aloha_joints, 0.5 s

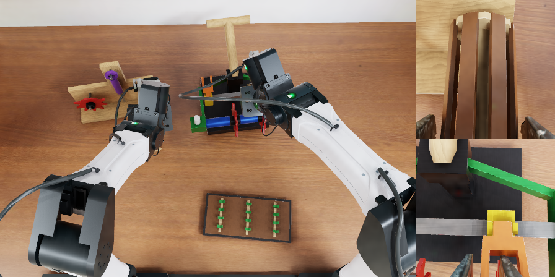R joints 27 103 83 -38 10 17, 421 -61 162, 56 9 -83, 14 -99 -2, 15. L joints -12 100 56 -9 -19 -13, 425 207 77, 63 18 -76, 15 -98 -12, 52. Camera 25 41 881, 37 2 -93, 0 -100 -2
[-0.217, 1.741, 0.977, -0.163, -0.332, -0.219, 0.56, 0.472, 1.793, 1.453, -0.660, 0.171, 0.300, 0.16]

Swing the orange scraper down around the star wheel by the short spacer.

[-0.230, 1.719, 0.979, -0.193, -0.344, -0.228, 0.74, 0.459, 1.811, 1.598, -0.802, 0.168, 0.295, 0.16]
